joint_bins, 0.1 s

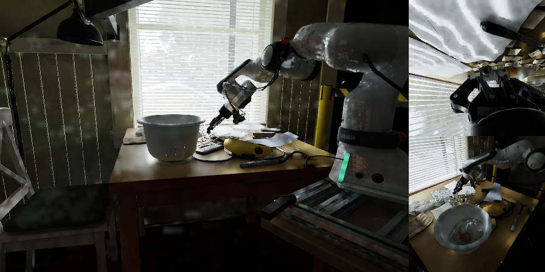R joints -23 78 12 -47 39 148 -79, 864 -208 35, 60 30 -75, -44 90 0, 39. Camera -257 727 322, 76 -61 -22, -62 -78 1

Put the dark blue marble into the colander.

128 132 129 135 124 126 131 112
